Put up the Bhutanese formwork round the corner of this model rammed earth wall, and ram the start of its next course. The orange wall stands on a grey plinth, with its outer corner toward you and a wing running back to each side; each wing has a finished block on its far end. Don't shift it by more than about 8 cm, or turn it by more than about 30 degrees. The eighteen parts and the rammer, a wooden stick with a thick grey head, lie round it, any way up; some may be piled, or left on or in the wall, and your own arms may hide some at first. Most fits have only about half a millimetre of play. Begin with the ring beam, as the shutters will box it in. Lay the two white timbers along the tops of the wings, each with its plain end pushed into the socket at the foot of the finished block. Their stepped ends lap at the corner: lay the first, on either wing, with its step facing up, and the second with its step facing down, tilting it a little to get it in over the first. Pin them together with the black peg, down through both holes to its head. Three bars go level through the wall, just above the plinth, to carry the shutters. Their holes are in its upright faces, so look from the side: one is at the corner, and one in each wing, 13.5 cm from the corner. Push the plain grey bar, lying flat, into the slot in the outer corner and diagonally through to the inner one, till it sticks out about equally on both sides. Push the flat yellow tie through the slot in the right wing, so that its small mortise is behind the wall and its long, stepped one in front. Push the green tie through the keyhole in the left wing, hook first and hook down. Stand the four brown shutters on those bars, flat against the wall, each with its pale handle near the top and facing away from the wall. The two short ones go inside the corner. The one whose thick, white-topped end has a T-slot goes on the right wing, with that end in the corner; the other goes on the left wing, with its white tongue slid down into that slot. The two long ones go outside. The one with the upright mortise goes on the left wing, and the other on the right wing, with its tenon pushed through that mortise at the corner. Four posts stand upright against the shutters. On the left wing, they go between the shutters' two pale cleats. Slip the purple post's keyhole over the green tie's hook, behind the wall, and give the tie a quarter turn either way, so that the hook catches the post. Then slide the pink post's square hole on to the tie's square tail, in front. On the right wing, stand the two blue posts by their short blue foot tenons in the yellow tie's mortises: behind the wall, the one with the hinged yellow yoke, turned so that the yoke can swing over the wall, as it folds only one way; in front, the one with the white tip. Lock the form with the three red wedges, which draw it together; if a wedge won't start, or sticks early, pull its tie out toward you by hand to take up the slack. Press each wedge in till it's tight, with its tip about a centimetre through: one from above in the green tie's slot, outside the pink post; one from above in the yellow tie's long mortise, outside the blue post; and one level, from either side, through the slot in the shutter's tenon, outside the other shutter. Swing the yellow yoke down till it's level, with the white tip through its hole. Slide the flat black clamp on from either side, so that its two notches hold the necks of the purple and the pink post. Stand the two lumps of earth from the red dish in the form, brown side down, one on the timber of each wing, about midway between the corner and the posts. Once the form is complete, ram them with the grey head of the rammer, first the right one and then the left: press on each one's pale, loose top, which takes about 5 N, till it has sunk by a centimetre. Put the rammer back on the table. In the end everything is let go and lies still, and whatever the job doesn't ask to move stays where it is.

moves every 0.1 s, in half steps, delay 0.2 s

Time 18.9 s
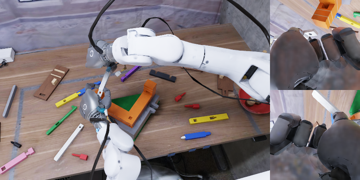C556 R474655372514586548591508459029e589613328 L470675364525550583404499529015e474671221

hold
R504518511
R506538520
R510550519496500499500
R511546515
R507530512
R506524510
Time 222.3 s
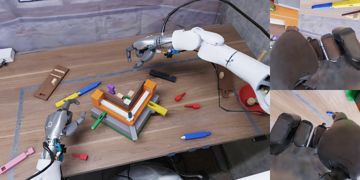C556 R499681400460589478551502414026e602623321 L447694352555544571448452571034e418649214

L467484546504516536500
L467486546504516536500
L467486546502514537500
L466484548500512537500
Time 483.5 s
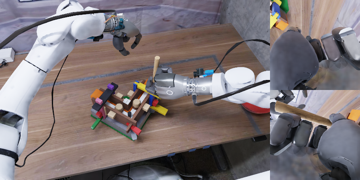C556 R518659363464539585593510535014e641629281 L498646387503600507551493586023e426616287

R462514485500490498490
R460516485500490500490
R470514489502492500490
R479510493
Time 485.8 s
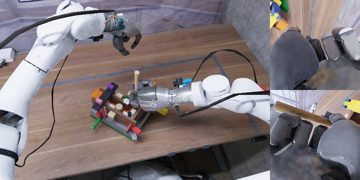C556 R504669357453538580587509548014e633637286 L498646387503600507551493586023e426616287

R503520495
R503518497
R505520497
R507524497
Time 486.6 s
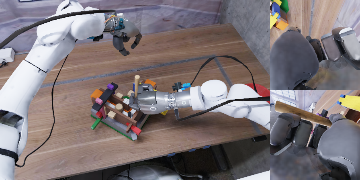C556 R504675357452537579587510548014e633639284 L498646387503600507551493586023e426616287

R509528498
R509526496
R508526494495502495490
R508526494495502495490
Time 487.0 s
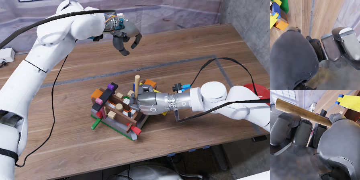C556 R504676357451536580587510548014e633639284 L498646387503600507551493586023e426616287

R508524492497500495490
R509524490497500495490
R509524490495500495490
R509524490495500495490
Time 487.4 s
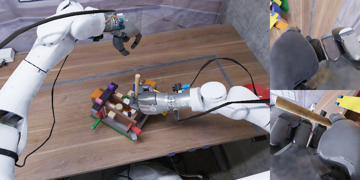C556 R504676358452536580587510548013e633640284 L498646387503600507551493586023e426616287

R509524490495500495490
R506524491495500495490
R507524489497498495490
R507524489
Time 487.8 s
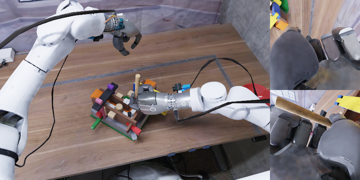C556 R504676358452536580587510548013e633640284 L498646387503600507551493586023e426616287

R508524492495500495490
R506524491495500497490
R506524491
R505514495497500497490
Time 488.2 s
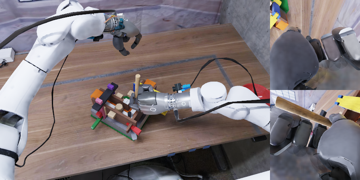C556 R504676358452536580587510548013e633639284 L498646387503600507551493586023e426616287

R502506499499500498490
R500496500
R500488500500500500490
R500476500
R498462500
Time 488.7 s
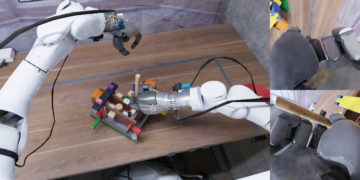C556 R504676358452537580587510548013e633639284 L498646387503600507551493586023e426616287

R495450503
R497446503
R497462503
R497478503
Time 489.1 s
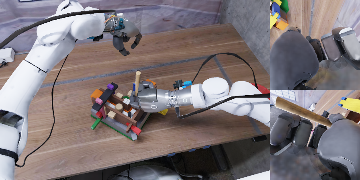C556 R504671357453538580587510547013e633638285 L498646387503600507551493586023e426616287

R498490501
R496490501
R496490501
R498490500
R498494500
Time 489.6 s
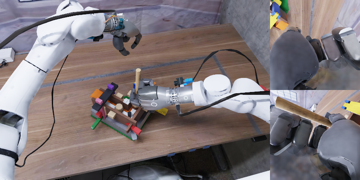C556 R504668358452537580587510548013e633637286 L498646387503600507551493586023e426616287

hold
hold
hold
R476496490502500499490 L481506495500492500500
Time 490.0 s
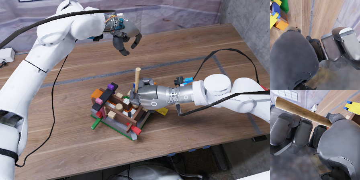C556 R504667358452536580587510548013e633637286 L498646387503600507551493586023e426617287

R453490483 L459512492500482498500
R438486473504500499490 L442530484500476498500
R440488478507500497490 L437542479499476498500
R442492476 L444546477499478498500
R457500482 L442542476500478500500
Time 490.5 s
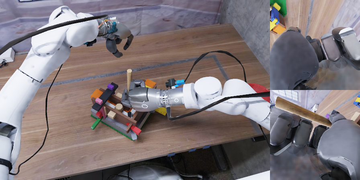C556 R496666355454535582588507547013e628641289 L490649385503600508539491592023e421620281

R470508489502500499490 L441542470500478500500
R476516490504500499490 L439542469500478500500
R483510492 L460532478498486500500
R495506497 L461530474500486502500
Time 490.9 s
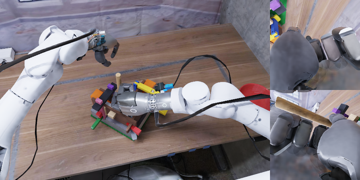C556 R488666352454533582588505547013e622645292 L478656381502600509524490597023e416625271

R501504502 L450528470501482502500
R501504504 L441536462501478502500
L459528472500486502500
L470526470500490502500
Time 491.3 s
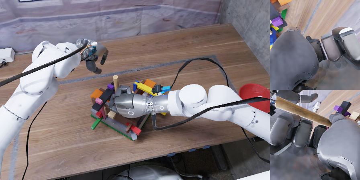C556 R486667351454533582588505548013e621646291 L469660377500599511512489599023e412628263

L467522474501488502500
L468524472501488502500
L475522476501490502500
L482516481500494502500
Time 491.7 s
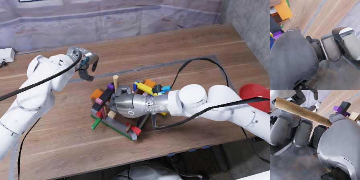C556 R487668351454533582588505547013e621646291 L461664372497599512503488599023e409629255

L489516487500496500500
L490514491
L492516490500496500500
L492516490
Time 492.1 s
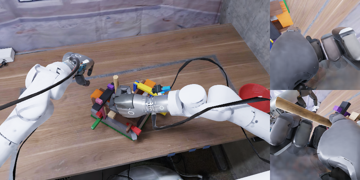C556 R486668351454533582588505547013e621646291 L458667369496599513499487599023e407630251

L494514490500498502500
L492514492
L496512493500498500500
L497508493
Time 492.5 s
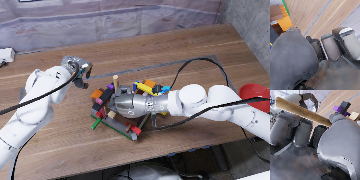C556 R486668351454533582588505547013e621646291 L456669368495599513497487599023e407630249

L499504496
hold
hold
hold
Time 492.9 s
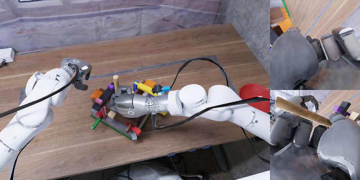C556 R486668351454533582588505547013e620646291 L455671367495599513496487599023e407630248

R493508503
R489516504
R491524502
R498528500
R502526499
R505524495
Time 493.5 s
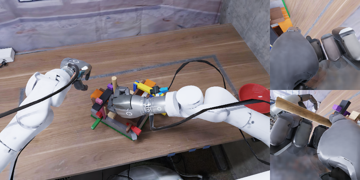C556 R485670352454532583588505547013e619647291 L455671367495599513496487599023e407630248

R507520497
R506518499
R506522499
R507526497
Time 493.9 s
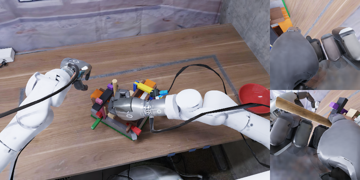C556 R485673352453532582588506548013e620648290 L456671367495599513496487599023e407630248

R509530498
R509530498
R509530496
R509530496
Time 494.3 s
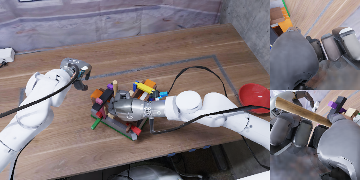C556 R485675352453531583588506548013e620648289 L456671367495599513496487599023e407630248

R509528496
R511528496495500495490
R511528496495500495491
R511528496495500495491
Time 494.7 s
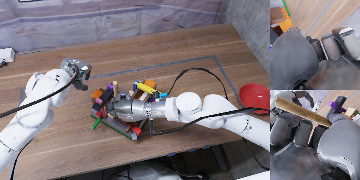C556 R485676352453530583588506548013e620648288 L456671367495599513496487599023e407630248

R511528496497500495491
R511528496497502495491
R511528496496502493491
R510528494496500493491
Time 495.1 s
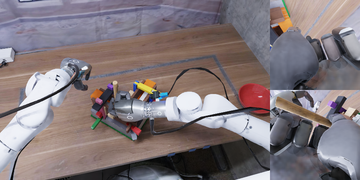C556 R485676352452530583587507548013e621648288 L456671367495599513496487599023e407630248

R510528494496500493491
R510528494497500495491
R510528494497500495491
R512528494495500495491
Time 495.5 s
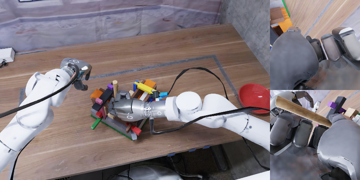C556 R485676352452530583587507548012e620648289 L456671367495599513496487599023e407630248

R512528494496502493491
R512528494496502493491
R510528494496500493491
R510528494495500495491
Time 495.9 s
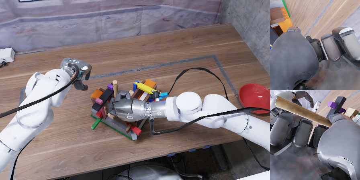C556 R485676352453530583588507548012e620648288 L456671367495599513496487599023e407630248

R510528494497500495491
R510528494497500495491
R512528494495500495491
R512528494495500495491
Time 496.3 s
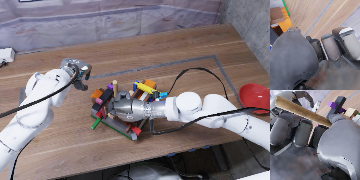C556 R485676352452530583588507548012e620648288 L456671367495599513496487599023e407630248

R512528494495500495491
R510528494495502495491
R510528494495502495491
R510528494496500493491
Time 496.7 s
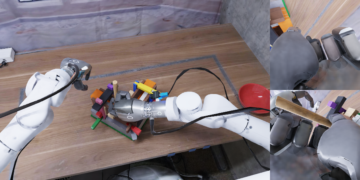C556 R485676352452530583587507548012e621648288 L456671367495599513496487599023e407630248

R510528494497500493491
R510528494497500493491
R507518496497500495491
R505508497499500498491
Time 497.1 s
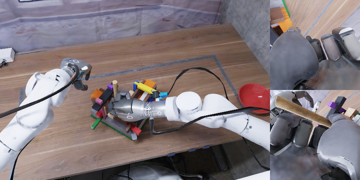C556 R485676352452530583587507548012e620648289 L456671367495599513496487599023e407630248

R502500499
R500492500500500500491
R500478500
R500466498
R498456500
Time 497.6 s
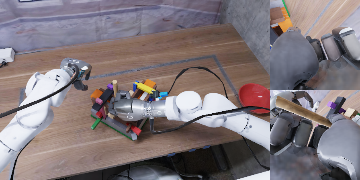C556 R485675352453531583588506548012e620648289 L456671367495599513496487599023e407630248

R500454500
R500468500
R498484500
R499496498
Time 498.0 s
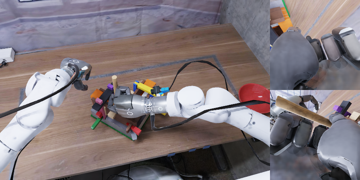C556 R485668352453531583588506548012e620647291 L456671367495599513496487599023e407630248

R499496498
R499498498
R499498498
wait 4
R515478506500504500491
R530458513500506502491
R547454525500510502491
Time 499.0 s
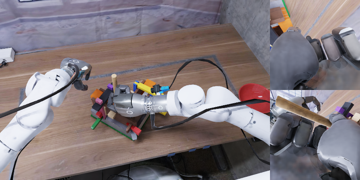C556 R485667352453531583588507548012e621646291 L456671367495599513496487599023e407630248

R560466533498514500491
R559474528498512500491
R561480529498512501491
R566484532498514501491
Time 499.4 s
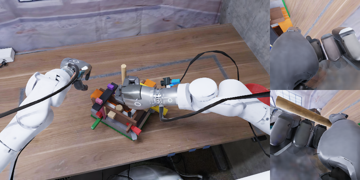C556 R494659356458532585591508542012e625643290 L456671367495599513496487599023e407630248

R570486535498516501491
R544490523500510500491
R544494523500510500491e528474486
R558494526498512501491e535466482
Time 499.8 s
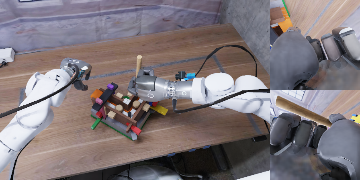C556 R506656362466533588594510533012e632639286 L456671367495599513496487599023e407630248

R572494535498516500491
R547498525498510500491
R549500526498510500491
R561502531498514500491
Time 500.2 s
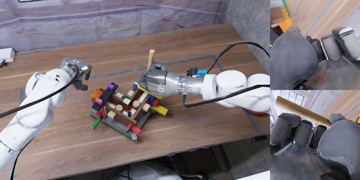C556 R516654366472533590596511526012e638634282 L456671367495599513496487599023e407630248

R573502538498516500491
R549504526500510500491
R549506526500512500491
R561508529498514500491
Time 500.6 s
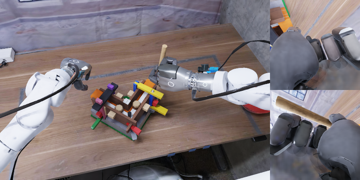C556 R526654372479534592598512518012e641631278 L456671367495599513496487599023e407630248

R574508536498516500491
R550504524498510500491
R550508524498510500491
R561510529500512500491
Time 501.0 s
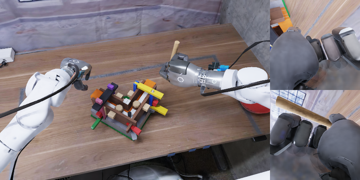C556 R537654377487535593599512510012e644630273 L456671367495599513496487599023e407630248

R574514536500516498491
R548510524498512500491
R548510524498512500491
R559514528500512500491
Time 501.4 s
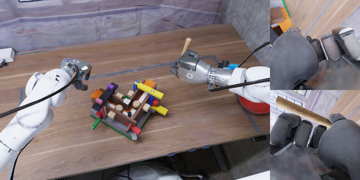C556 R547656381494535593599512502012e645629269 L456671367495599513496487599023e407630248

R574520536500516498491
R550514524498512500491
R548514524500510500491
R557518528500512500491
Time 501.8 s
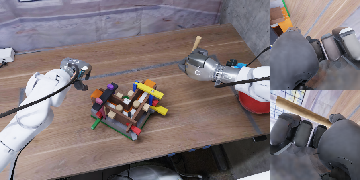C556 R558658386502536593599511494012e646630266 L456671367495599513496487599023e407630248

R572524533499516498491
R546516521500510498491e506494493
R548516524500510498491
R558524526500512498491
